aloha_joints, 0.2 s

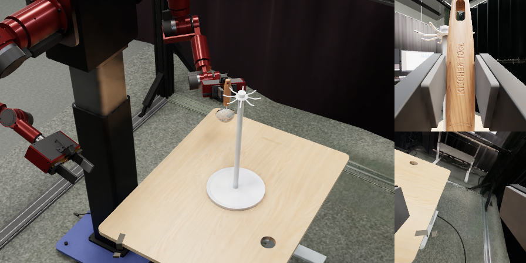R joints 51 -91 78 117 -51 -14 -155, 286 -438 299, 93 0 -36, 13 -94 33, 78. L joints -98 -90 143 -61 -2 -47 -4, 491 73 344, 54 -74 40, -81 -59 -2, 22. Camera 1204 -1306 1439, -40 67 -63, 86 51 0
[-1.708, -1.577, 2.499, -1.072, -0.030, -0.822, -0.066, 0.29, 0.895, -1.584, 1.365, 2.036, -0.889, -0.239, -2.705, 0.99]

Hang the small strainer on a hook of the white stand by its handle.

[-1.556, -1.744, 2.392, -1.173, -0.039, -0.719, 0.187, 0.00, 0.895, -1.584, 1.365, 2.036, -0.889, -0.239, -2.705, 0.99]
